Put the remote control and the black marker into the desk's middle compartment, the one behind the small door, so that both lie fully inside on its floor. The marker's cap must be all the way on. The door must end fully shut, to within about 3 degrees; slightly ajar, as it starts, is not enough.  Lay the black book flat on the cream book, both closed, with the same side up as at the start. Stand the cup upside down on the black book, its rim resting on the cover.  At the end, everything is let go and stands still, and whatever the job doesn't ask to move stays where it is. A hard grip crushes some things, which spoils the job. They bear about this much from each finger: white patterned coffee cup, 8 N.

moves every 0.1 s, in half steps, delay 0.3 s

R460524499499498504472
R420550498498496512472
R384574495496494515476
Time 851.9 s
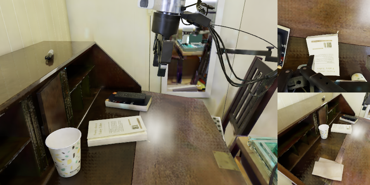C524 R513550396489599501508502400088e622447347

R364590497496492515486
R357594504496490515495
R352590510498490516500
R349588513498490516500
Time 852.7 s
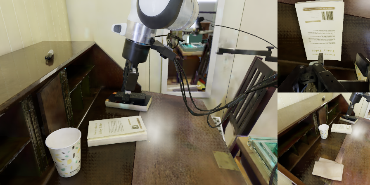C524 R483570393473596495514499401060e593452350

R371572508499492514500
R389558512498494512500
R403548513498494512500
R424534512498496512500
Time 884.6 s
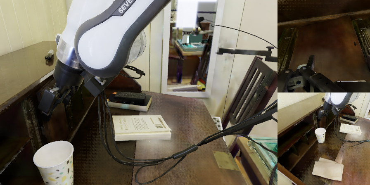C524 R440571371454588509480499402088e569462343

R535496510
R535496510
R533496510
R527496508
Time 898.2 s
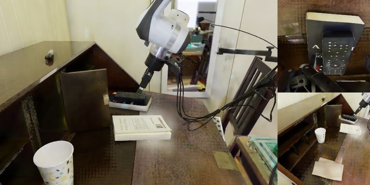C524 R499588449457590508484501401083e575463365

R495542509
R493528509
R493516509
R495510509
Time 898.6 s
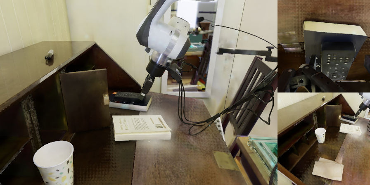C524 R500595449457590507485500401083e573465367

R495508509
R498508509
R497508508
R498508506
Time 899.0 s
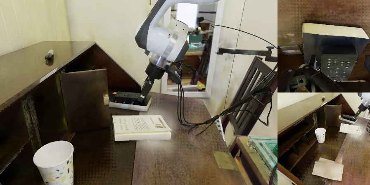C524 R500596449457590507485500401083e572466367

R499506504
R498504503
hold
hold
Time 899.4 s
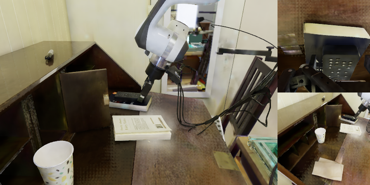C524 R499597450457590507484500401083e571467368

hold
R501498498499500502460
R503498500499500502460
R501498498500500500460
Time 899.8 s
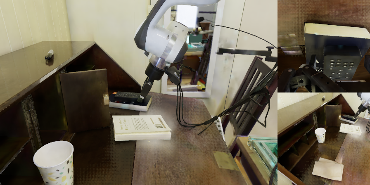C524 R499597450457590507484501401083e571467368

R501498498498500499460
R501498496498500499460
R501498496498500499460
R501498496498500499460
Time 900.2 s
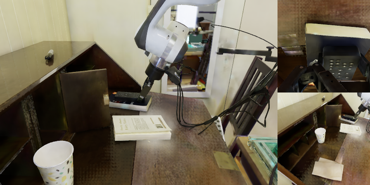C524 R499597451457590507484500401059e571467368

R501498496498500499460
hold
hold
hold
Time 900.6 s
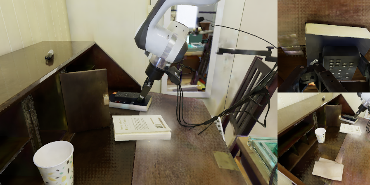C524 R499597451457590507484500401059e571467368

R501498496
R501492496
R501488496
R509458495
R518430494
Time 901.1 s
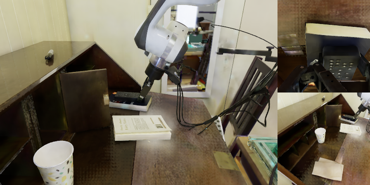C524 R499597451457590507484500401059e571467368

R518434494
R516446490
R514468486
R514486486
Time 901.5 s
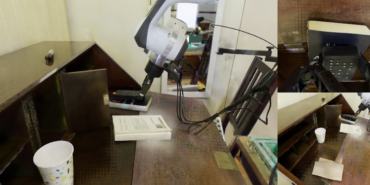C524 R499592452458591508484501401059e573465367

R511494489
R510496490
R508492493
R504490495
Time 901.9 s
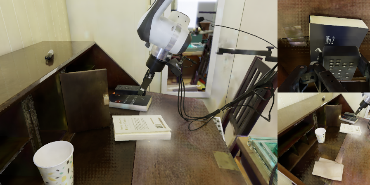C524 R500589451458590507484500401059e576463366

R502492497
R501494498
hold
hold
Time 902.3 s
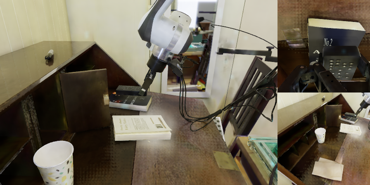C524 R501589450457590507484500401059e576462365

hold
R499504502
R498502503
R498502503
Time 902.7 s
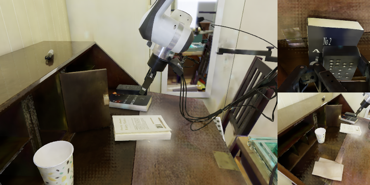C524 R501588450457590507484500401059e577462365

R498502503
R498502503
R498502503
R507496478501484496490
R517488452502468491490
R525480430502458488490
R530470414500452487490
R531466400499450489490
R529466393500448490490
R518472377501448493490
